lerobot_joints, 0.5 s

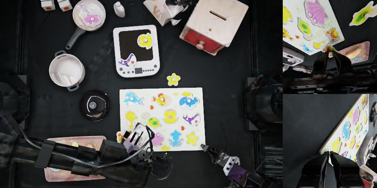R joints 66 12 50 -62 56 60, -152 -228 24, 39 63 -67, 36 57 74, 0. L joints -18 34 -14 5 84 11, -117 39 67, 17 20 -96, -88 48 -5, 9. Camera -12 3 677, 7 -2 -100, 1 -100 2
{"right_j1.pos": 65.9, "right_j2.pos": 11.7, "right_j3.pos": 50.4, "right_j4.pos": -61.6, "right_j5.pos": 56.4, "right_j6.pos": 59.6, "right_grip.pos": 0, "left_j1.pos": -17.6, "left_j2.pos": 33.8, "left_j3.pos": -13.8, "left_j4.pos": 4.9, "left_j5.pos": 83.9, "left_j6.pos": 11.0, "left_grip.pos": 17}

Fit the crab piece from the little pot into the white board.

{"right_j1.pos": 65.8, "right_j2.pos": 12.4, "right_j3.pos": 50.8, "right_j4.pos": -60.3, "right_j5.pos": 55.3, "right_j6.pos": 59.2, "right_grip.pos": 0, "left_j1.pos": -19.1, "left_j2.pos": 40.3, "left_j3.pos": -20.2, "left_j4.pos": 5.3, "left_j5.pos": 83.4, "left_j6.pos": 18.6, "left_grip.pos": 0}
